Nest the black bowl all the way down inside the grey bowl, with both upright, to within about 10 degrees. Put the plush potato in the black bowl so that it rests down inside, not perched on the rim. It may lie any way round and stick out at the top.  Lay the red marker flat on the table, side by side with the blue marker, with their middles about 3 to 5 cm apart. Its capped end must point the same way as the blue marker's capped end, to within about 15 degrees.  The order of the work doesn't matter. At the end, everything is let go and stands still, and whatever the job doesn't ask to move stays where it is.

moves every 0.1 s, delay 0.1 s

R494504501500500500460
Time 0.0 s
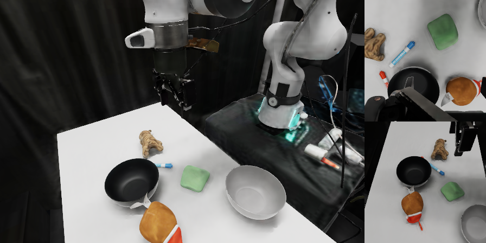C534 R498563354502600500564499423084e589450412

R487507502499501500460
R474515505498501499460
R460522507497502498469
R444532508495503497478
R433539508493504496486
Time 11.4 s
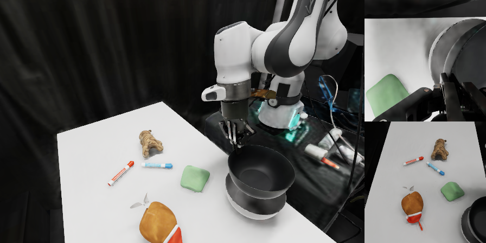C534 R545598351513597479551475418003e598449412

R498500496
hold
hold
hold
hold
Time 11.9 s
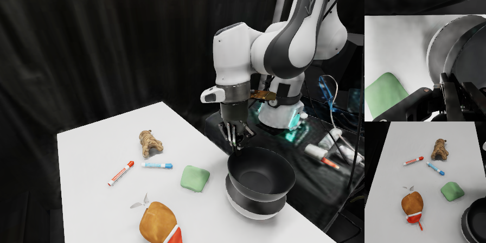C534 R544598350514597478551474418003e597449411

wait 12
R498503506
R496506510
R497519509
R499531506
R501538501
R502541497
R502535495
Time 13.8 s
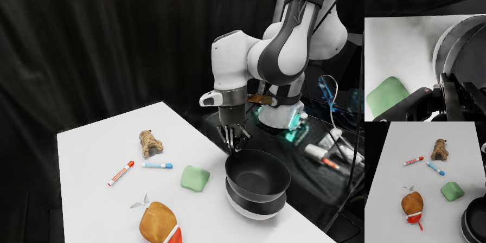C534 R544603352514596477550473417003e593450408

R500529493
R498523491
R498520491
R498515492
R498511494
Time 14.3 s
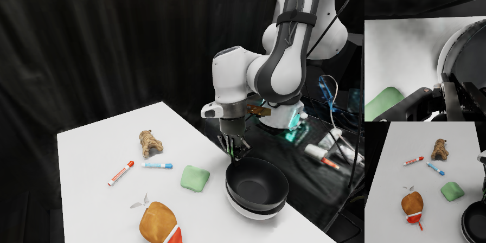C534 R545612351514597478550474417003e585453401

R497508495
R497506496
R498505497
R499503498
R499502499
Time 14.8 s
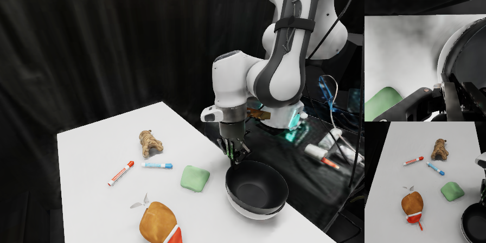C534 R545614350514597478551474418003e583455399

hold
hold
hold
hold
hold
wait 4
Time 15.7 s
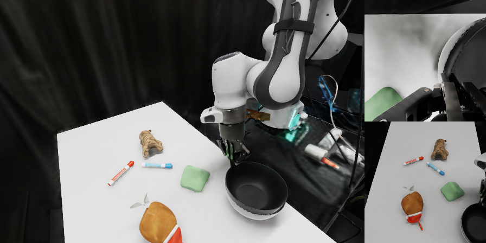C534 R544614350514597478551474418003e582455398

hold
hold
R500499500500500500540
R500498500500500500540
R500491501500500500540
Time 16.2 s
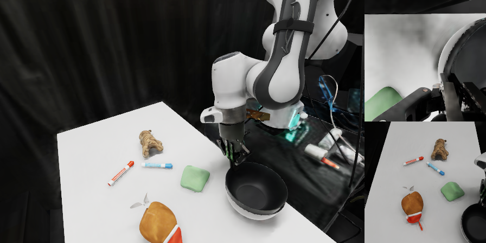C534 R544614350514597478551474418009e582455399

R501484501500500500540
R494474494501503499540
R489466489502506498540
R475467476505517498540
R462471464507527497538
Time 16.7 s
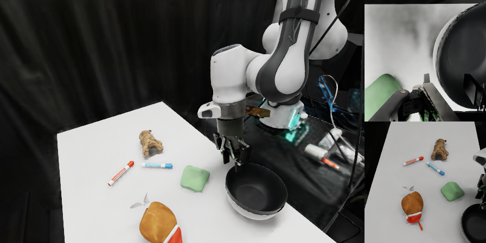C534 R540608346511597478549475416049e585453401

R455481457509536497530
R452491454510542496523
R452502454511545495514
R453510453512546495506
R452515453513546495500
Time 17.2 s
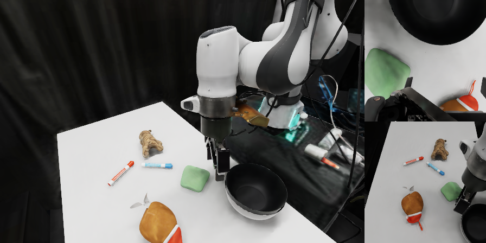C534 R523598330502598481505481402084e583455399

R450517452514546495500
R448518451514543496500
R446518451513541497500
R450518456512533498500
R455518461511527499500
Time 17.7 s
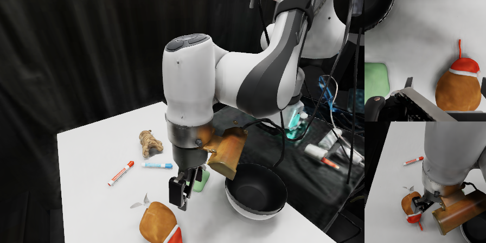C534 R505599313500600491452492413084e573464386

R464516471510517499500
R472514478508510500500
R482511488507505500500
R491509495507503500500
R497507500506502500500
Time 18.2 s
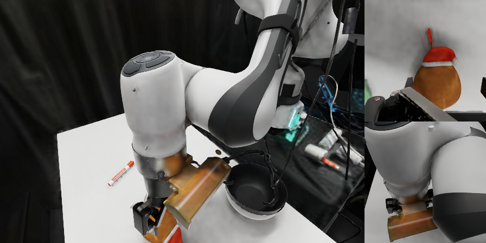C534 R494602302501600495437496422084e566474376

R499505502506502500500
R500504503506502500500
R501504504506501500500
R501504502505501501500
R501504501503500501500
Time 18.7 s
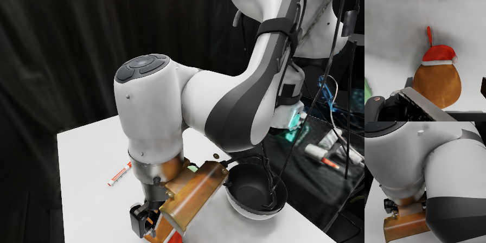C534 R493603302501600499436499423084e566475374

R500503501
hold
hold
R499498501
hold
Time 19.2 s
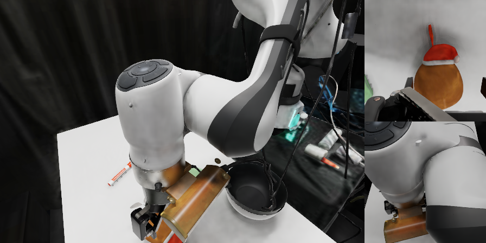C534 R493604303500600500436500423084e566476373

hold
hold
hold
hold
hold
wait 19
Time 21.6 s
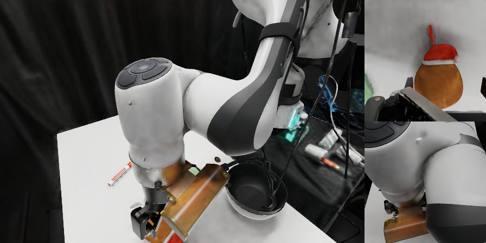C534 R493604303500600500436500423084e566476373

R500508500
R500515500
R499530499500501500500
R497544497
R494553495499502501500
R493558493498503502500
R492550491498503502500
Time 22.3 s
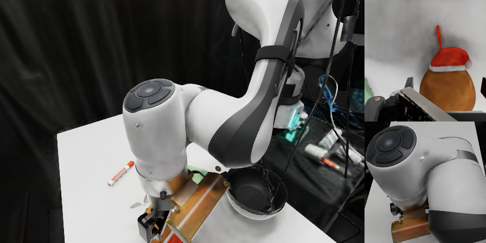C534 R495613305502600502436503423084e564479371

R492541489498503501500
R491531488497503501500
R490526487497503501500
R490519488497503502500
R490515488497503502500
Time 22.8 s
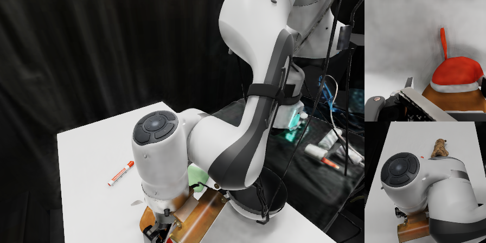C534 R495625305501600503436503423084e561486368

R491511488497503501500
R492509489497503501500
R492508489497502501500
R492508489497502501500
R493508491
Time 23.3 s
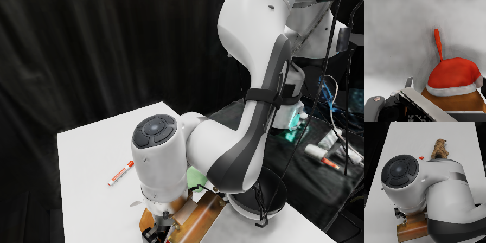C534 R494626305501600502435502424084e561487367

R495507494
R497504497
R499501498
hold
R501497500
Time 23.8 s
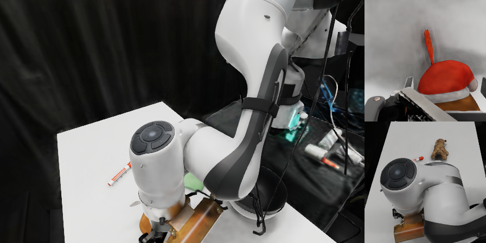C534 R493629302500600500434500425084e560490366

R501498501
R502498502
R502498502
R502498502
R502498502
R502498502
R502498502
R502498502
R502498502
R502498502
R502499502
R501499502
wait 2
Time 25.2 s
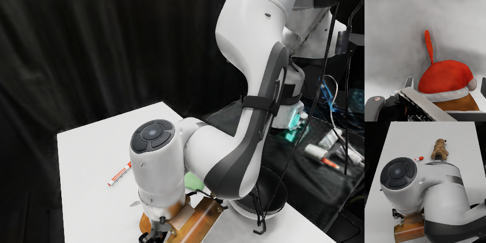C534 R493628302500600500434500424084e560489366

hold
hold
R500500500501500500460
R500500500501500500460
R500500500501500500460
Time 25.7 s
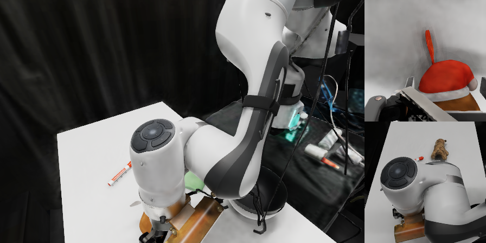C534 R493628303500600500434500424078e560489366

R500500500500500500460
R500500500501500500460
R500501500501500500460
R500501500501500500460
R500501500501500500460
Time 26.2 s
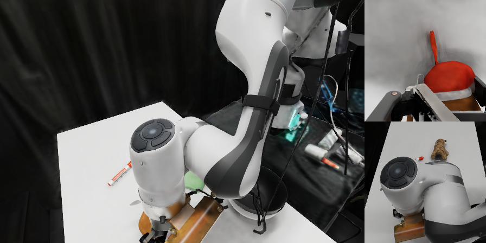C534 R493628303500600500434500424059e560489366

hold
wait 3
R499493499
R499485499
R504469502
R510455504
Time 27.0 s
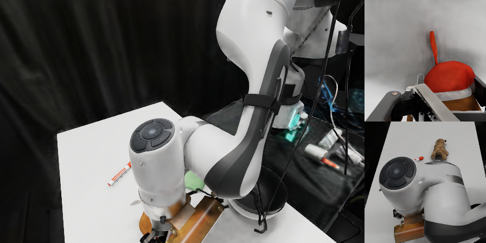C534 R493627302501600500435501424059e561488367

R530447512
R549445521
R568452530
R579460537
R584469540
